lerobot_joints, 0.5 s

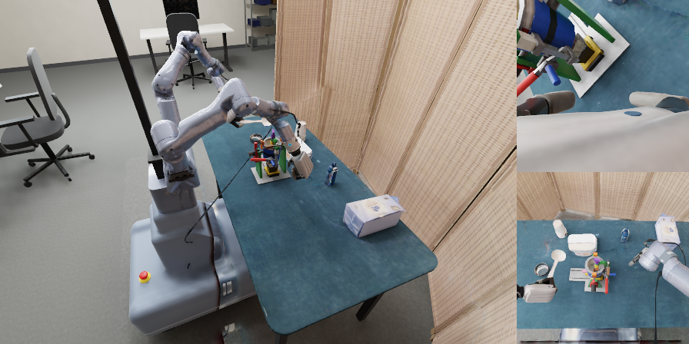R joints 97 -67 0 -66 108 52 -81, 486 -167 162, -5 71 -70, 64 -52 -56, 56, tips -11 100 121, -24 146 135, -28 82 82, -48 88 81, -64 89 70. L joints -75 -43 32 -89 134 73 36, 355 233 224, 73 10 -67, -26 -88 -41, 19, tips -17 108 103, -2 127 134, 8 89 66, 27 85 67, 45 85 61. Camera 66 -923 873, 24 73 -65, 95 -32 -1
{"right_j1.pos": 97.1, "right_j2.pos": -67.0, "right_j3.pos": 0.3, "right_j4.pos": -65.6, "right_j5.pos": 107.8, "right_j6.pos": 52.0, "right_j7.pos": -80.5, "right_grip.pos": 54, "right_thumb_x.pos": -11.5, "right_thumb_y.pos": 100.0, "right_thumb_z.pos": 120.7, "right_index_x.pos": -24.2, "right_index_y.pos": 146.2, "right_index_z.pos": 135.0, "right_middle_x.pos": -28.0, "right_middle_y.pos": 81.9, "right_middle_z.pos": 82.0, "right_ring_x.pos": -47.9, "right_ring_y.pos": 87.6, "right_ring_z.pos": 81.0, "right_little_x.pos": -64.2, "right_little_y.pos": 89.4, "right_little_z.pos": 69.9, "left_j1.pos": -75.3, "left_j2.pos": -42.7, "left_j3.pos": 32.2, "left_j4.pos": -89.1, "left_j5.pos": 133.7, "left_j6.pos": 73.3, "left_j7.pos": 35.8, "left_grip.pos": 19, "left_thumb_x.pos": -17.1, "left_thumb_y.pos": 108.5, "left_thumb_z.pos": 103.3, "left_index_x.pos": -2.1, "left_index_y.pos": 127.1, "left_index_z.pos": 133.9, "left_middle_x.pos": 8.2, "left_middle_y.pos": 88.7, "left_middle_z.pos": 66.4, "left_ring_x.pos": 27.2, "left_ring_y.pos": 85.5, "left_ring_z.pos": 67.2, "left_little_x.pos": 45.0, "left_little_y.pos": 84.7, "left_little_z.pos": 60.8}

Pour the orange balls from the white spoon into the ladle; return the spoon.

{"right_j1.pos": 107.2, "right_j2.pos": -62.7, "right_j3.pos": -1.1, "right_j4.pos": -82.2, "right_j5.pos": 105.3, "right_j6.pos": 54.2, "right_j7.pos": -63.6, "right_grip.pos": 61, "right_thumb_x.pos": -11.4, "right_thumb_y.pos": 100.5, "right_thumb_z.pos": 120.2, "right_index_x.pos": -24.2, "right_index_y.pos": 145.5, "right_index_z.pos": 135.0, "right_middle_x.pos": -28.0, "right_middle_y.pos": 81.9, "right_middle_z.pos": 82.0, "right_ring_x.pos": -47.9, "right_ring_y.pos": 87.6, "right_ring_z.pos": 81.0, "right_little_x.pos": -64.2, "right_little_y.pos": 89.4, "right_little_z.pos": 69.9, "left_j1.pos": -56.5, "left_j2.pos": -54.6, "left_j3.pos": 28.2, "left_j4.pos": -80.0, "left_j5.pos": 125.3, "left_j6.pos": 81.0, "left_j7.pos": 44.4, "left_grip.pos": 0, "left_thumb_x.pos": -17.0, "left_thumb_y.pos": 108.3, "left_thumb_z.pos": 103.6, "left_index_x.pos": -2.1, "left_index_y.pos": 127.7, "left_index_z.pos": 134.0, "left_middle_x.pos": 8.2, "left_middle_y.pos": 88.7, "left_middle_z.pos": 66.3, "left_ring_x.pos": 27.2, "left_ring_y.pos": 85.4, "left_ring_z.pos": 67.3, "left_little_x.pos": 45.0, "left_little_y.pos": 84.7, "left_little_z.pos": 60.8}
